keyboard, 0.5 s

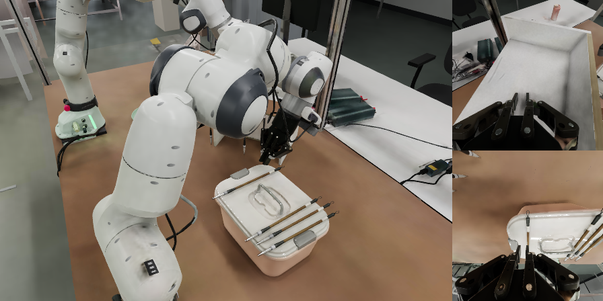R 121 655 785, -42 87 -27, 54 0 -84, 16. L 92 544 1210, 51 86 -7, -12 -1 -99, 23. Camera 878, 0 62 79, 100 1 0

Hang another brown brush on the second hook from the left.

R> d8 f11 s8 k2 j3
